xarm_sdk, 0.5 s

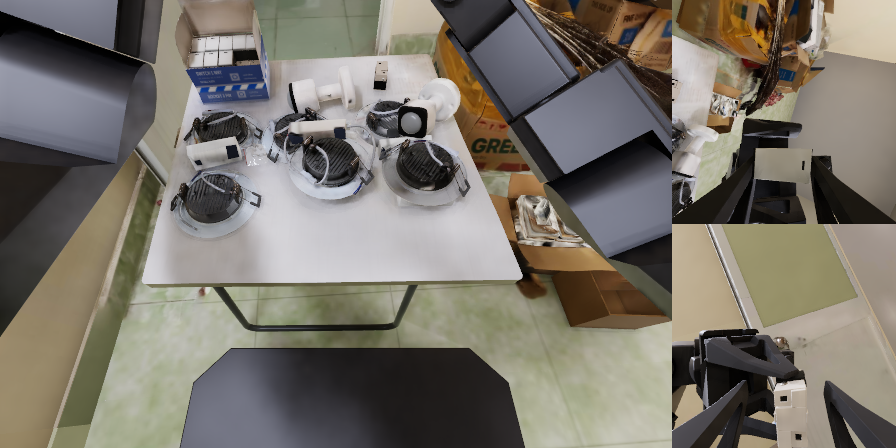R 727 12 276, 48 74 47, 87 -31 -38, 59. L 726 21 275, 32 -86 -39, 29 -30 91, 42. Base. Camera 217 25 360, 50 0 -87, 0 -100 0
right.set_servo_cartesian([727.3, 11.6, 276.4, -39.1, -52.5, -77.0])
right.set_gripper_position(504)
left.set_servo_cartesian([726.2, 21.1, 275.4, 113.2, 8.7, 23.9])
left.set_gripper_position(354)
base.move(0.0, 0.0, 0.0)

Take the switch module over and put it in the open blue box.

right.set_servo_cartesian([723.2, -50.1, 224.4, -56.6, -57.6, -68.7])
right.set_gripper_position(362)
left.set_servo_cartesian([721.1, 42.2, 261.0, 118.5, 4.9, 25.5])
left.set_gripper_position(0)
base.move(0.0, -0.1, -0.2)
